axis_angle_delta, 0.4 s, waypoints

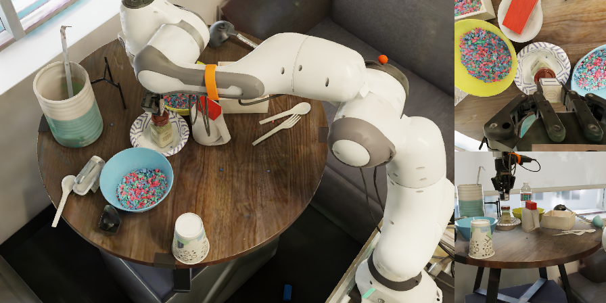R 642 111 154, -1 -1 -100, -45 89 0, 30. Camera -8 696 1284, 33 -43 -84, -79 -61 1

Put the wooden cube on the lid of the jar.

position: -0.5 -0.3 -1.8; rotation: 0.52 -0.45 -0.73 0.3; gripper: 0.0
